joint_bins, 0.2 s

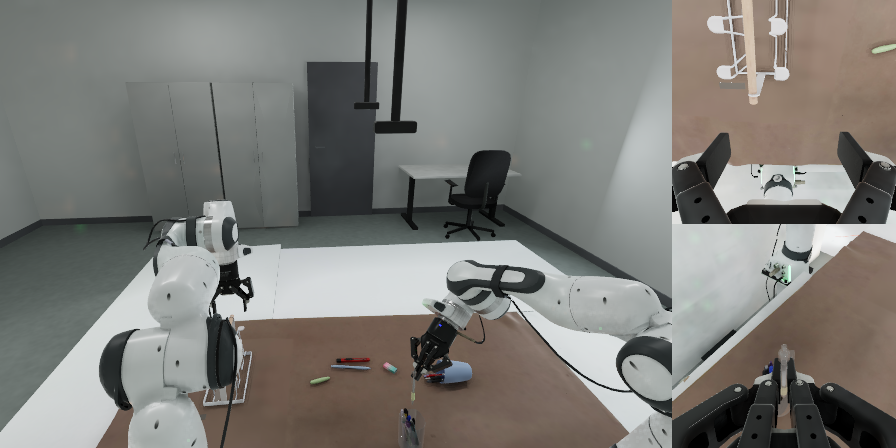R joints 17 -16 1 -132 48 98 -124, 316 -96 246, -45 61 -65, 78 62 4, 8. L joints -4 -2 3 -93 -2 84 0, 513 436 337, -15 -3 -99, 5 -100 3, 88. Camera -411 180 976, 93 -7 -36, -7 -100 0

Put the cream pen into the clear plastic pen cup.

129 134 129 122 131 137 120 0 128 128 128 128 128 128 128 254
